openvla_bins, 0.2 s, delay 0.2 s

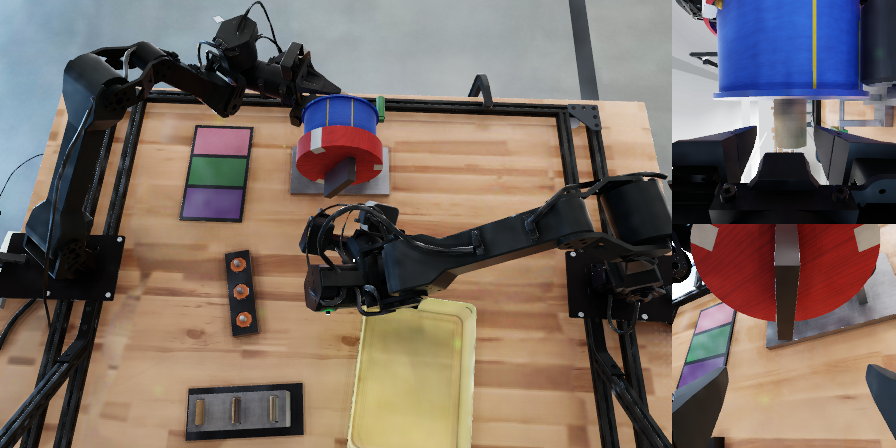R 15 -6 793, -29 -51 81, 89 17 43, 80. L -3 -219 873, 93 33 -14, 2 36 93, 51. Camera 863, -1 -37 -93

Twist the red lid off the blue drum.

128 128 128 128 128 128 255 129 128 128 128 128 128 159
